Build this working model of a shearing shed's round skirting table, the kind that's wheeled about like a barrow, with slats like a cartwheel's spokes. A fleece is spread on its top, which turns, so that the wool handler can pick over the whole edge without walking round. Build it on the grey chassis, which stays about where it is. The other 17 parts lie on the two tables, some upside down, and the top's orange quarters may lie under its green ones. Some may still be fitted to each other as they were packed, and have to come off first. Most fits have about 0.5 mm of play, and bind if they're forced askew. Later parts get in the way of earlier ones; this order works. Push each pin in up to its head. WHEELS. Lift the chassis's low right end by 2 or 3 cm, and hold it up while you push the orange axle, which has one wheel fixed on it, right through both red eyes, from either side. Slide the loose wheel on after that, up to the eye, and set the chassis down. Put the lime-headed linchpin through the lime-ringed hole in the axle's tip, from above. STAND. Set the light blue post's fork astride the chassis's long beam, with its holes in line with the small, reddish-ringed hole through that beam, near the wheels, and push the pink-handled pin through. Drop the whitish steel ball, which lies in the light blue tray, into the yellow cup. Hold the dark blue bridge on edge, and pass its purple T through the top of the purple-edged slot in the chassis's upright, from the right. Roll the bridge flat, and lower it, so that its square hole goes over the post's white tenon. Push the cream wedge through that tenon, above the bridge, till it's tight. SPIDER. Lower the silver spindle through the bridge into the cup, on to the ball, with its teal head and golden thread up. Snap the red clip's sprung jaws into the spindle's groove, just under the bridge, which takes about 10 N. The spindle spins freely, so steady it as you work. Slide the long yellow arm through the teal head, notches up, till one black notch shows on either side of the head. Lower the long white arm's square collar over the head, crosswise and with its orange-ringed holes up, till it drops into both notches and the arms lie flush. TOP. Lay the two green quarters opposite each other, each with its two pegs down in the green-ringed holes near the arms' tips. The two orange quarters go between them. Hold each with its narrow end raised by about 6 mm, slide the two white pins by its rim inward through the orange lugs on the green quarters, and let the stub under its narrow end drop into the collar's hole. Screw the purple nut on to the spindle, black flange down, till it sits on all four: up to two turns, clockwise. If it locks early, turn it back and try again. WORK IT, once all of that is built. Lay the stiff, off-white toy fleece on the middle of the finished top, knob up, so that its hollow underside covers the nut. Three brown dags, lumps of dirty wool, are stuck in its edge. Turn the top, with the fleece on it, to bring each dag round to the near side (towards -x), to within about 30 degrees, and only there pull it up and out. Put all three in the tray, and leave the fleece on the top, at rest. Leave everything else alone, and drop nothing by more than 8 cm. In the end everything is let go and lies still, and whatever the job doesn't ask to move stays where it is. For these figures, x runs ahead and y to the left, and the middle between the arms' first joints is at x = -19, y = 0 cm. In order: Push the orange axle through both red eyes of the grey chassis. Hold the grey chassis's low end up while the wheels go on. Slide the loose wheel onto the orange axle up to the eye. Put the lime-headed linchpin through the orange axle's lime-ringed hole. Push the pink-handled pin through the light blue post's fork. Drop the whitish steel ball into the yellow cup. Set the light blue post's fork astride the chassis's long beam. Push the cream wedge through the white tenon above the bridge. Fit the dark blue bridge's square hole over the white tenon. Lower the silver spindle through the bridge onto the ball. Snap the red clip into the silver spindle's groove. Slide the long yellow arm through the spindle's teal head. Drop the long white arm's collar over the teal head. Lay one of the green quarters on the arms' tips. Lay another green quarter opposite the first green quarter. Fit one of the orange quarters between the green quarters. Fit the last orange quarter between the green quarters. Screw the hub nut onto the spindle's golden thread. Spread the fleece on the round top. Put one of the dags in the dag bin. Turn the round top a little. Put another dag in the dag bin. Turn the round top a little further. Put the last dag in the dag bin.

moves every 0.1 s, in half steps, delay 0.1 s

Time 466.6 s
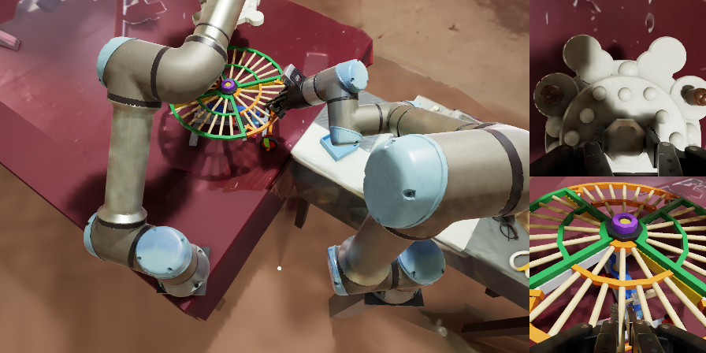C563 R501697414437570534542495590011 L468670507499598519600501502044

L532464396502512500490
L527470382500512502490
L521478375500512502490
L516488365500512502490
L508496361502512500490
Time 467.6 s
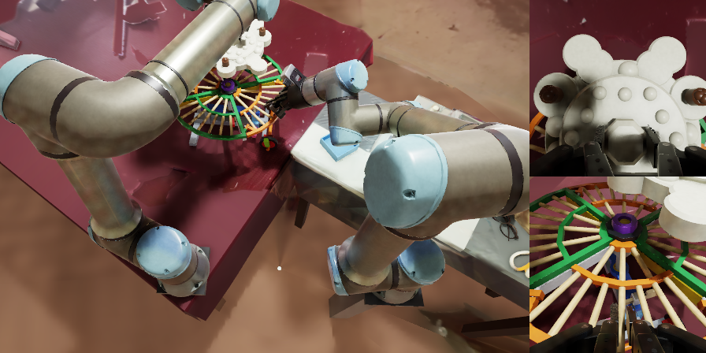C563 R501697414437570534542495590011 L474668451501598519599502484044

L486530401500508500490
L485528419500506500490
L488522441
L492512464502504500490
L497502484
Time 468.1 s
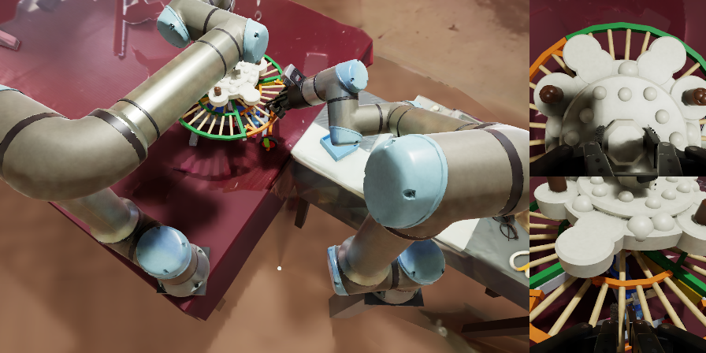C563 R501697414437570534542495590011 L471675432501598518598503479044

L500498496
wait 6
L500504500
L500506500
L498514500
L498518498
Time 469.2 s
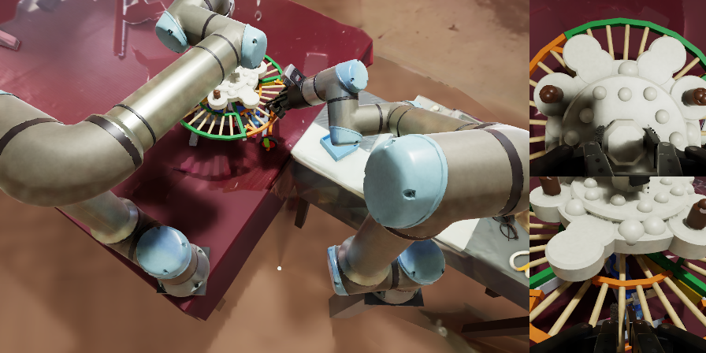C563 R501697414437570534542495590011 L471675431501598519597503478044

L498524498
L498524500
L498522502
L498522502
L498520500
